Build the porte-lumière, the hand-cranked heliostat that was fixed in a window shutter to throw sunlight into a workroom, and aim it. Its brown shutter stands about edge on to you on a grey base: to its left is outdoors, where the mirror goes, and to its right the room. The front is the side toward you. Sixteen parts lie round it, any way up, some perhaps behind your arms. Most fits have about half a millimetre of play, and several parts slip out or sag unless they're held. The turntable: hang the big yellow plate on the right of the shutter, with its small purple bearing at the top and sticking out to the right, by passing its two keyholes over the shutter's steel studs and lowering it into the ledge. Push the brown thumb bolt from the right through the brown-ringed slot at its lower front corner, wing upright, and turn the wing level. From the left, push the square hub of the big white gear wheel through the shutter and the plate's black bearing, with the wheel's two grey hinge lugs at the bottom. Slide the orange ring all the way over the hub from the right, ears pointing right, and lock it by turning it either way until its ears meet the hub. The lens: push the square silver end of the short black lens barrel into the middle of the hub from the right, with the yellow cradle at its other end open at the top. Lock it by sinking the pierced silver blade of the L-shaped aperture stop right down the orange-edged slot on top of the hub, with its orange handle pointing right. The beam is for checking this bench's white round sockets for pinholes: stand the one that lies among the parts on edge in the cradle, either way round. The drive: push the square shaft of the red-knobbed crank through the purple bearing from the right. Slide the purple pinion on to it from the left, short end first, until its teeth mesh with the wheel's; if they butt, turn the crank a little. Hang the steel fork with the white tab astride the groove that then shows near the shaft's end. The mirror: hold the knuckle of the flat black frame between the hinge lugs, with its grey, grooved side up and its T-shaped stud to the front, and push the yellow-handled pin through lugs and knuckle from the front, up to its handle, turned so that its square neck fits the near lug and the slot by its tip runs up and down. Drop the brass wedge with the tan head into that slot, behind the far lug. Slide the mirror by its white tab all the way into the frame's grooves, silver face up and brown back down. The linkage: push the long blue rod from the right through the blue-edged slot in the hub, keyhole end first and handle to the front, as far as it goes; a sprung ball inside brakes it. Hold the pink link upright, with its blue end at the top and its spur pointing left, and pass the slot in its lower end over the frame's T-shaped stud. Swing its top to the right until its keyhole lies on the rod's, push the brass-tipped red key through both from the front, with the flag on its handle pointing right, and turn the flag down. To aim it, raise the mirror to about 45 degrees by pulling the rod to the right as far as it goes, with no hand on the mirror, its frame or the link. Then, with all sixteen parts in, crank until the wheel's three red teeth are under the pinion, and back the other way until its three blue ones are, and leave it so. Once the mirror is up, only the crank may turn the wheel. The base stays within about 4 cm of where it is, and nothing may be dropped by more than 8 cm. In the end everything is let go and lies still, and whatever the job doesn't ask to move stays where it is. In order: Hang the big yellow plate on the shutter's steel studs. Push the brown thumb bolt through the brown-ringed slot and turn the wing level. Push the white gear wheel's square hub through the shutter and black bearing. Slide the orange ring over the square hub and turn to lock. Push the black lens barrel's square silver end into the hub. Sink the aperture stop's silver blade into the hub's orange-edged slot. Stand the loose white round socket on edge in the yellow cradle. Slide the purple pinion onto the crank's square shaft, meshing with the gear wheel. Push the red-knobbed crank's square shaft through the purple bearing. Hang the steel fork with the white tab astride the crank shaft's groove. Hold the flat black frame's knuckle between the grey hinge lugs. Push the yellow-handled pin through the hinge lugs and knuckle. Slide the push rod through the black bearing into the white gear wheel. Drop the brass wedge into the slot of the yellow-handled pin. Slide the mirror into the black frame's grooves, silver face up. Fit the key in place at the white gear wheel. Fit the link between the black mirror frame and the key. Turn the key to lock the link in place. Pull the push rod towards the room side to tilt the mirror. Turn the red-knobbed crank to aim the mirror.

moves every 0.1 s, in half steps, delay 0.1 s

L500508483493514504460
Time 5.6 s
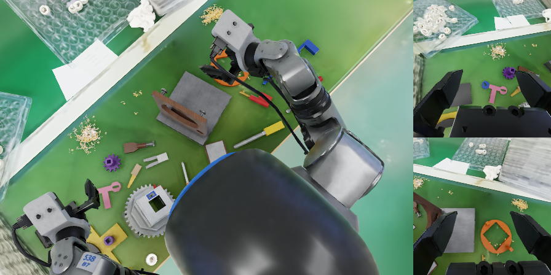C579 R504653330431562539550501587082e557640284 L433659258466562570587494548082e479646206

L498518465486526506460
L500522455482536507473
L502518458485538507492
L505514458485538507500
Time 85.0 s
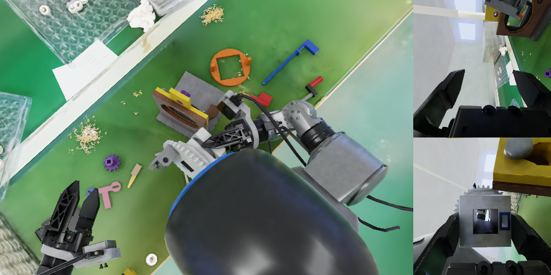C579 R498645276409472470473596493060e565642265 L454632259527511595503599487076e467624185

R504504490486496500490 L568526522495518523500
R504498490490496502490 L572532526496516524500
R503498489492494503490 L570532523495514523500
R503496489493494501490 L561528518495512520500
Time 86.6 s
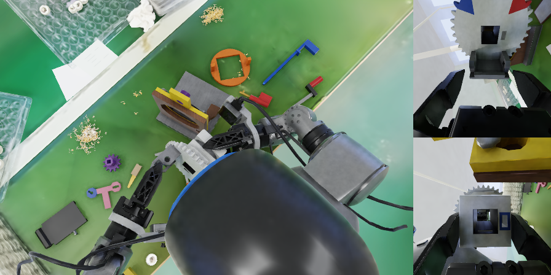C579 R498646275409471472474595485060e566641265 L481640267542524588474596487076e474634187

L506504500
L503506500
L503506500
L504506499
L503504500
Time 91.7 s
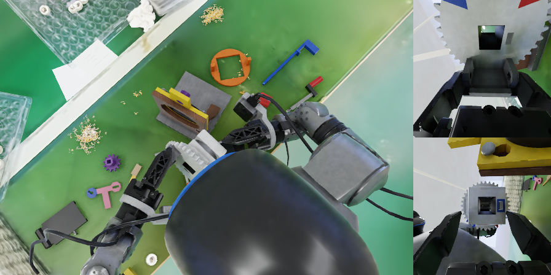C579 R507648278409469471472595484069e571638268 L484643274543523587474596488065e474639194

R517514505
R513514504
R507512501
R506510500
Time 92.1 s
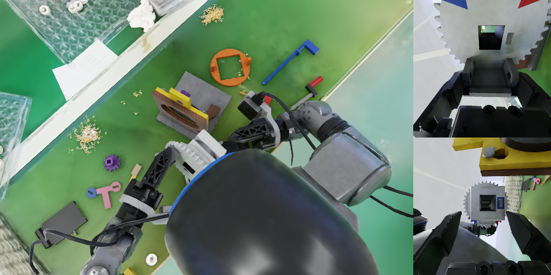C579 R509648278410468472472595484069e572637269 L484643274543523587474596488065e474639194

R504510501
R504510501503500494500
R503510500503500494500
R503506500
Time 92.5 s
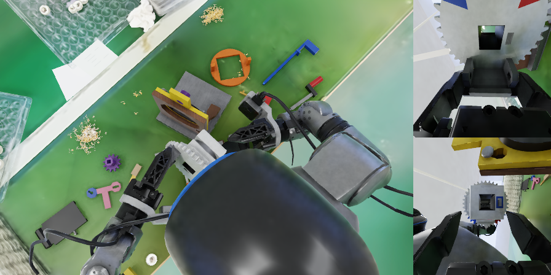C579 R509649278409469471473595484069e572637269 L484643274543523587474596488065e474639194

R501504499
hold
hold
hold
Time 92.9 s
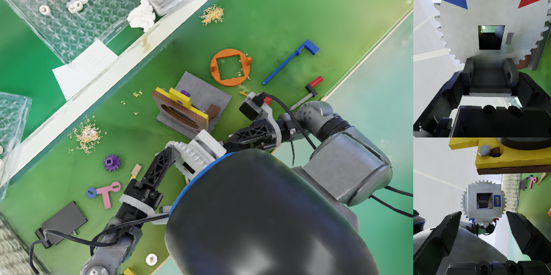C579 R510649278409470471474595484069e573637269 L484643274543523588474596488065e474639194

hold
R504498499516490498460 L492500500496496484490
R508496497528482497460 L483498497490492470490
R513496496537476494468 L475498497484490459490
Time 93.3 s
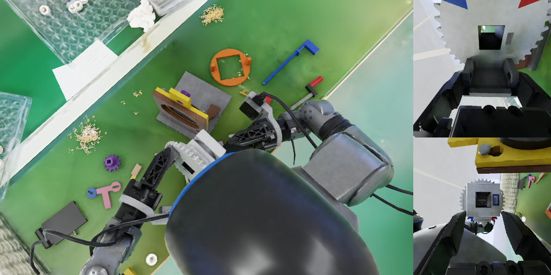C579 R510650278409474467476596488044e573636270 L483642274542522588478597486065e474638193

R510496496538476495487 L476500499483490455490
R511502497540478494500 L475502500483492455490
R511504500540478494500 L475502503484492453490
R511506503540478491500 L475506503484492456490
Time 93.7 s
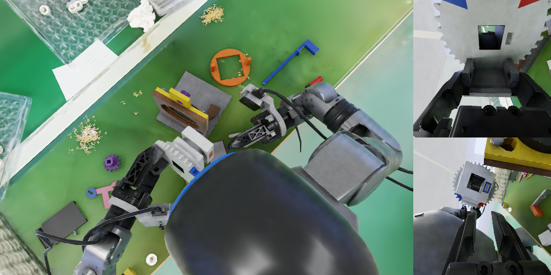C579 R513650277415488449481598508022e575633276 L478643274542521588504597475065e472636192

R511508506540478491500 L476508504483490455490
R513510507542480491500 L476514504481490456490
R513512510542480491500 L476516504480492458490
R514514514544480493500 L479522504481494459490
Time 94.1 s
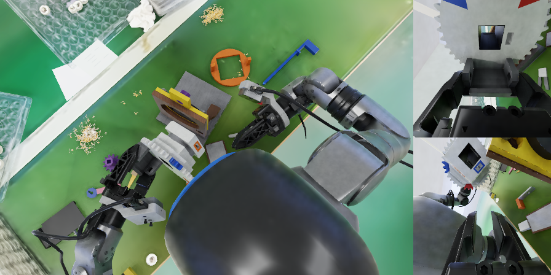C579 R516652278422507437485595529022e577629281 L474645274541520589531589466065e470635193

R513516518544482493500 L480524506480494461490
R513516518544482493500 L483528506478492459490
R513516521542482491500 L486530506478492459490
R513516524544482493500 L490536504477494461490
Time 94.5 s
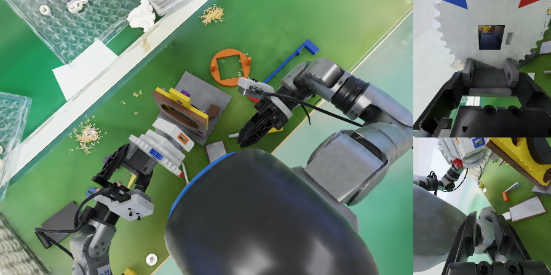C579 R519655280431528433486585550022e578625285 L470650275540521589554573458065e469635194

R514516525544480493500 L493538504477496461490
R514516528544480493500e504468524 L497540506476496462490
R514516531545480491500e503468523 L501542504476496462490
R512516531544480493500 L509544506477496463490
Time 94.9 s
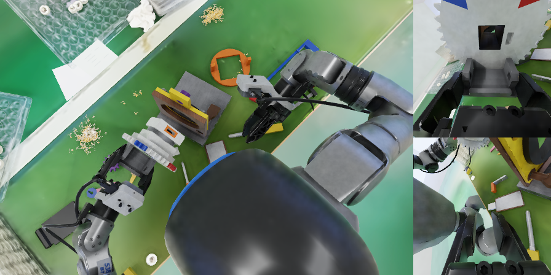C579 R522658284442548434483572568022e579621288 L468658276541525588571551452065e469636197

R510514532545480494500 L511546506477496463490
R512514537545480494500 L520546508477498463490
R512512539545480494500 L526548508476500462490
R513512541544478493500 L538546512478500462490
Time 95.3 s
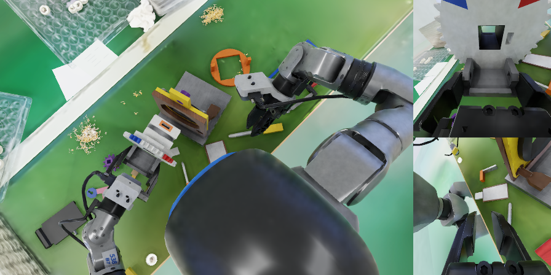C579 R525661288453566442476554581022e579616291 L470667277543528586583525450065e470639199

R512512542544478493500 L545544517481498462490
R510510544544476493500 L543528522488500475490
R510508544544476493500 L536512527494502486490
R510506547544476493500 L521500518
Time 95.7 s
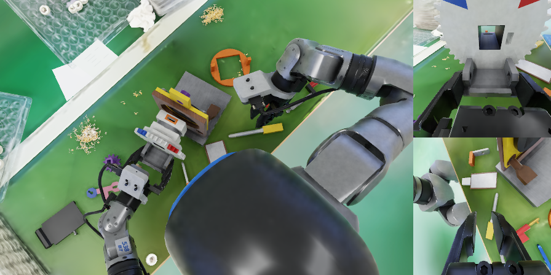C579 R528664294465581454466535587022e579612293 L477674280546528584588501452065e473642203

R510506547544476493500 L514496511
R508504547544474493500 L510492504504506501490
R508504547544474493500 L507492504504506501490
R506502548544474493500 L509492503503506503490
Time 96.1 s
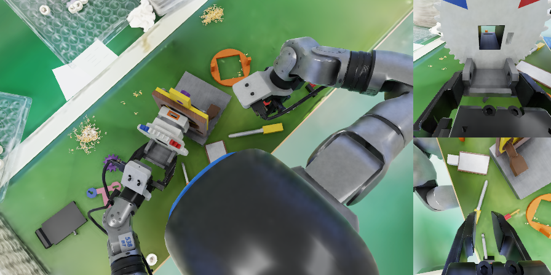C579 R530665300476592470454517587022e579608295 L478675281546528584588499453065e473643204

R506502548542474491500 L509492503504506501490
R503500548542472491500 L509492503504506501490
R505500547541472490500 L506492503503504503490
R505500547540470491500
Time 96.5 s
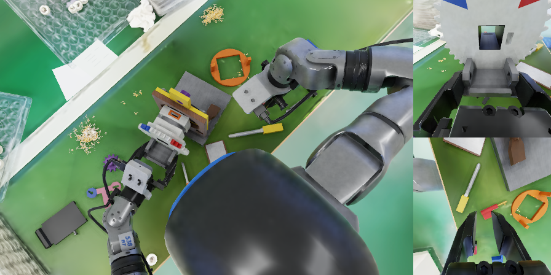C579 R532666306486598488440501580022e577605297 L478674281547527584587500451065e473643204

R503498548540470491500
R502498547541470490500
R499496547541470490500
R500498545539470488500
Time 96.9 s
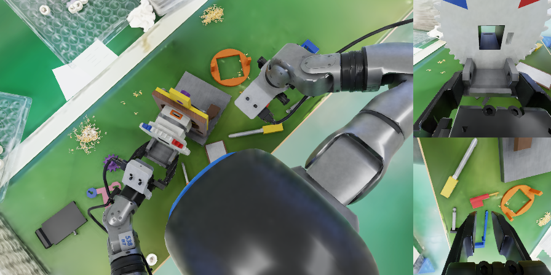C579 R533667312492600506426490566022e576604298 L479674281548527584587500450065e473643204

R500498545539468488500
R499496544538468487500
R499496541539468485500
R496496541539468485500
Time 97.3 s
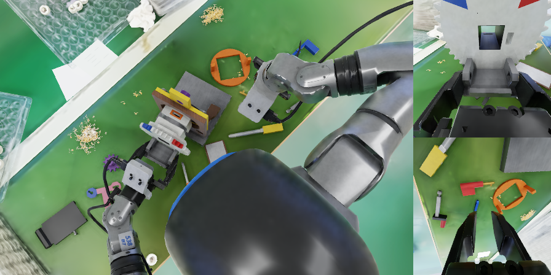C579 R533667318496597525414484548022e575604300 L479674281548528583587501450065e473643204

R496498538537466486500
R496498538537466486500
R496500538535466484500
R493500538537466486500
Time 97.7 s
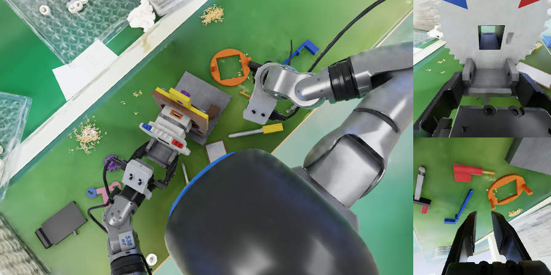C579 R533668322498591542404485526022e574606300 L479674281548528584587501450065e473643204

R493500538535466484500
R492502537537466483500
R489502534537464483500
R489502531535464484500
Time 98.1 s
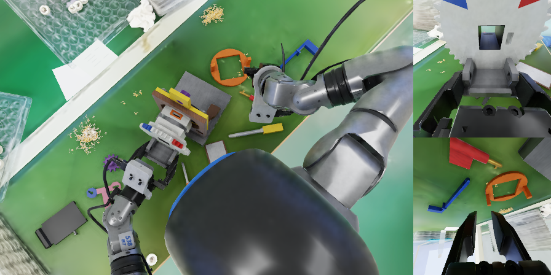C579 R532670326495582556400492503022e573609300 L479674281548528583587501450065e473643204

R490500530532468484500
R490498524524478490500
R490498521517486494500
R492500523511492497500
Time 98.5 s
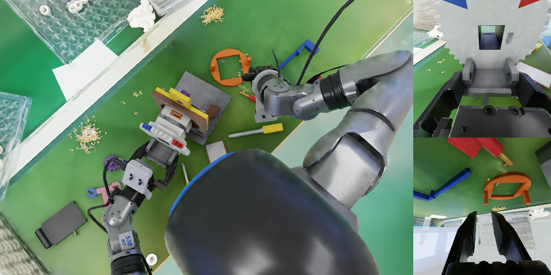C579 R531672329492575566401501486022e572612300 L479674281548528583587501450065e473643204

R492504523510494498500
R493502521508496500500
R493498518508496500500
R495492517507498501500
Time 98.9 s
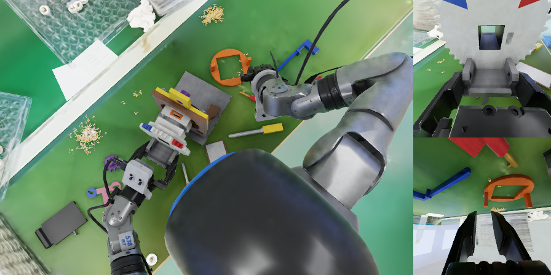C579 R531674330491574567401503483022e571613300 L479674281548528583587501450065e473643204

R494492514507498501500
R494490511507498501500
R496490513507500501500
R496490513
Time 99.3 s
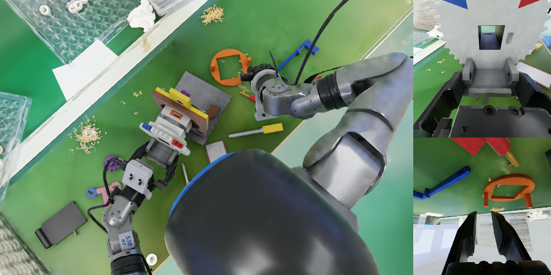C579 R530674330490573568402503482022e571613300 L479674281548528583587501450065e473643204

R496492510
R496494507
R497496506
R499498504
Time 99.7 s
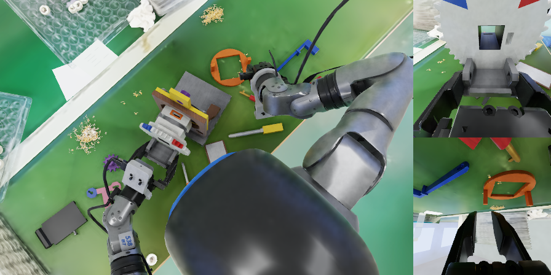C579 R530673331490572569402503482022e571613300 L479674281548528583587501450065e473643204

R497498503
R497498503
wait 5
R497506506
R494514514500500503500
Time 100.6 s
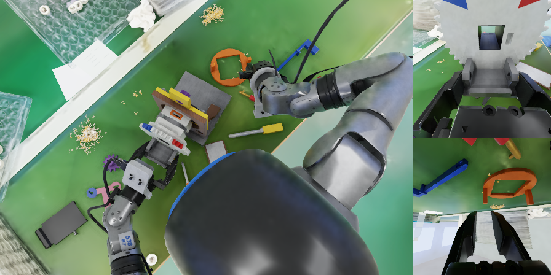C579 R530673332490571570402503482022e571614300 L479674281548528583587501450065e473643204

R493520518500500506500
R495522520
R496520521
R497522520
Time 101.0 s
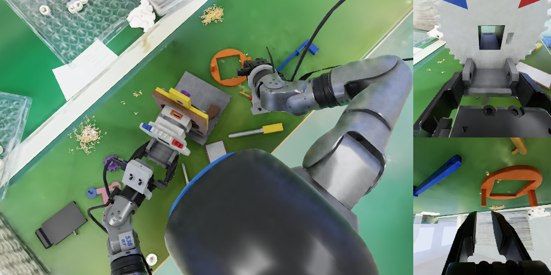C579 R528676335487570570402501482022e570616300 L479674281548528583587501450065e473643204

R500520514
R502516510
R501512507
R500510506
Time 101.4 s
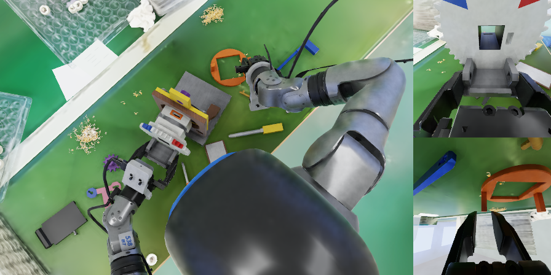C579 R528678338487570570402501482022e568618300 L479674281548528583587501450065e473643204

R500508503
R500506500
R500504497499500501479
R500502497499500501479
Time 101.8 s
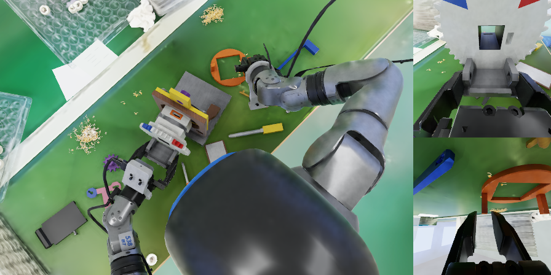C579 R528679339487570570402501482015e568618300 L479674281548528583587501450065e473643204

R500502497499500501492
R503504497499502499493
R503502497499502499494
R501502499499500499494
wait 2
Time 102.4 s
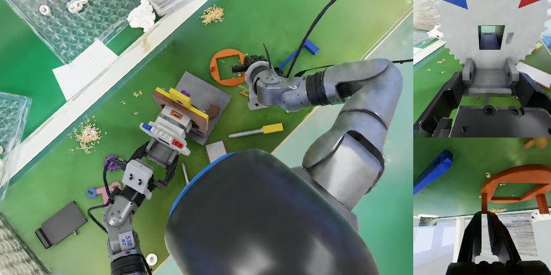C579 R527679339487570570402500482008e568618300 L479674281548528583587501450065e473643204

R501490499
R501478499
R499458499
R496442499
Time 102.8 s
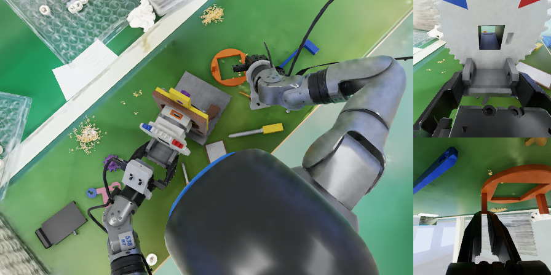C579 R528677338488571570402502481008e568616300 L479674281548528583587501450065e473643204

R493454501
R490478499
R492492500
R494492506
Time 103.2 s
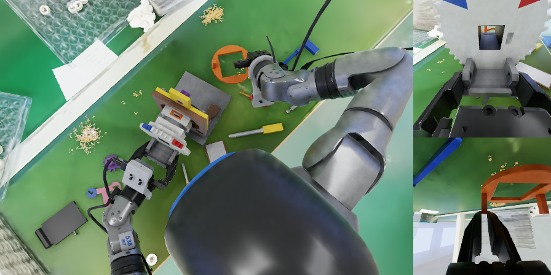C579 R528672338488571569402502481008e570612301 L479674281548528583587501450065e473643204

R494492506
R494492506
R496494504
R497496503
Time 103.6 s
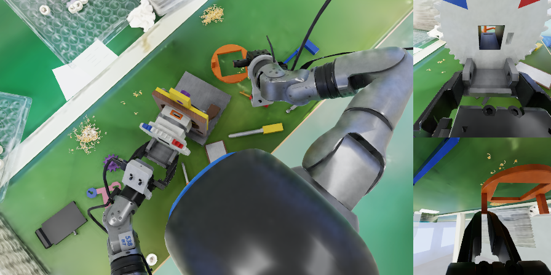C579 R528671338488571569402501482008e570612301 L479674281548528583587501450065e473643204

hold
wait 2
R500500500486508500494
R499500501472514500494
R497502494459518502494
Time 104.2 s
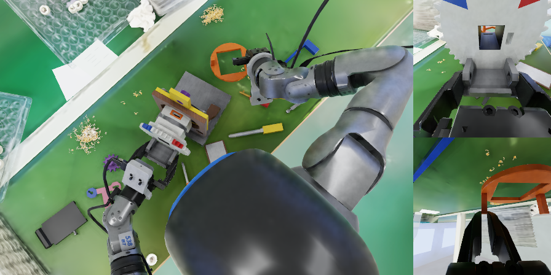C579 R527671339489573567401500484008e569611302 L479674281548528583587501450065e473643204

R497506486455518503494
R496504479453516505494
R491502475455516506494
R488498472455516509494
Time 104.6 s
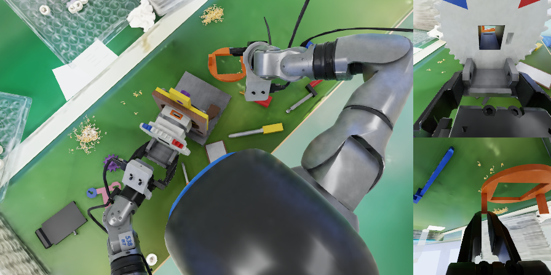C579 R526671337493588548400496494008e568607304 L479674281548528583587501450065e473643204

R484496470456516510494
R483494469456516510493
R480492469458516512494
R476490468456516513494
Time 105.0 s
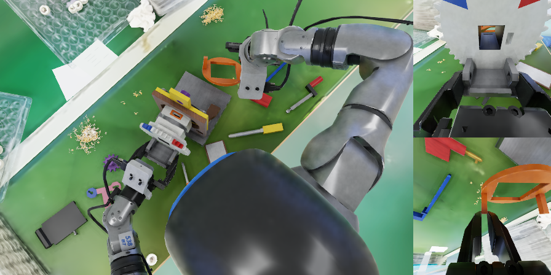C579 R523670332492596525401490505008e566605305 L479674281548528583587501450065e473643204

R474488466456516513494
R471484469455516515494
R473482471455516515494
R471480472456516516494
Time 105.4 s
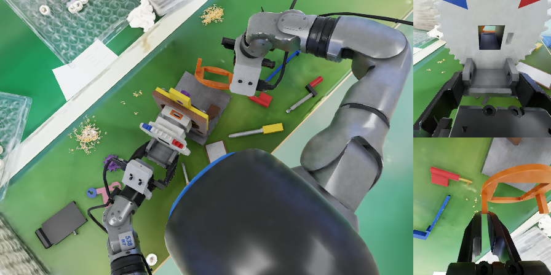C579 R520668326487599501403487518008e564606306 L479674281548528583587501450065e473643204

R473480473456516516494
R471480475456516516494
R472480478456516516494
R474480480456516513494
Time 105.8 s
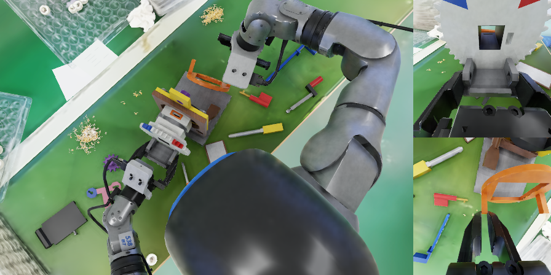C579 R516666322479595478406487531008e561608307 L479674281548528583587501450065e473643204

R477480483456516513494
R481484485455516512494
R483488486456516510494
R487494487458514506494
